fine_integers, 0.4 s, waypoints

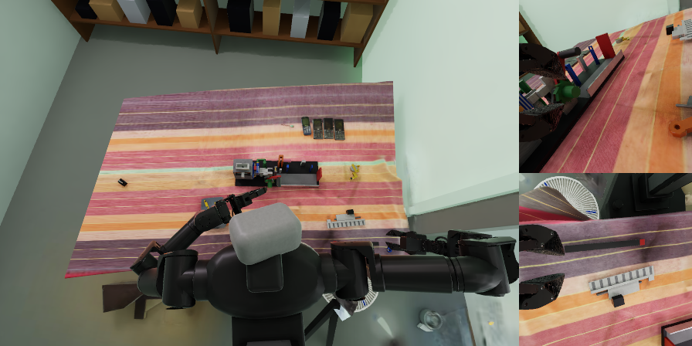R 87 -559 120, 20 32 -93, 97 -18 14, 26. L 351 -12 96, 45 -68 -57, 5 66 -75, 36. Camera 66 0 1286, 30 0 -96, -5 -100 -2
8734,-55903,12030,-22647,-19303,-5457,2631,35058,-1214,9607,-2106,24393,-11231,3594

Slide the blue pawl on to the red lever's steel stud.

4735,-63676,12050,-23001,-18576,-3201,2654,35066,-1213,9585,-2107,24393,-11228,3736
